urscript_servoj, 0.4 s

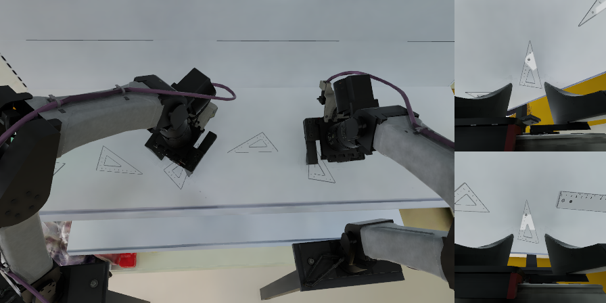R joints 3 71 37 -34 1 3, 227 -297 40, 37 0 -93, 1 -100 0, 75. L joints -46 111 77 -46 -1 -9, 247 51 31, 13 -11 -99, -60 -80 0, 76. Camera -82 3 713, 45 -9 -89, -10 -99 5
servoj([0.0601, 1.2478, 0.6402, -0.5884, 0.0161, 0.0470]) # right
rq_move(36) # right
servoj([-0.8035, 1.9389, 1.3425, -0.8044, -0.0204, -0.1552]) # left
rq_move(33) # left

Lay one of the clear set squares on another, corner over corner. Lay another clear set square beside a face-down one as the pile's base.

servoj([0.0635, 1.2483, 0.6392, -0.5840, 0.0228, 0.0536]) # right
rq_move(37) # right
servoj([-0.8118, 1.9461, 1.3775, -0.7947, -0.0363, -0.1716]) # left
rq_move(37) # left
